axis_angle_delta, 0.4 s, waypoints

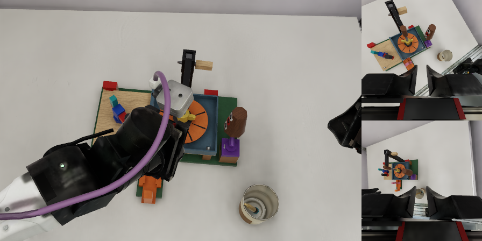R 255 -276 316, 76 13 -63, -8 -95 -29, 31. L 239 7 245, 61 -51 -60, -54 -83 16, 27. Camera -12 22 863, 44 -4 -90, -1 -100 4

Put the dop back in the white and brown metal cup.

right position: -0.8 -2.0 -1.2; rotation: -0.93 -0.30 0.22 12.7; gripper: 3.2
left position: 1.6 5.8 0.3; rotation: 0.74 0.12 0.67 5.2; gripper: 2.7
